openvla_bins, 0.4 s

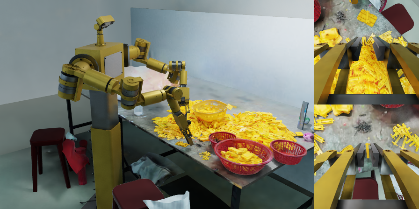R 197 226 1799, 37 80 47, 40 32 -86, 12. L 163 114 1945, -3 99 -12, -100 -2 7, 25. Camera 873, 0 -94 -34

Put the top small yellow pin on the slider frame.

117 125 140 128 128 128 25 128 128 128 128 128 128 74
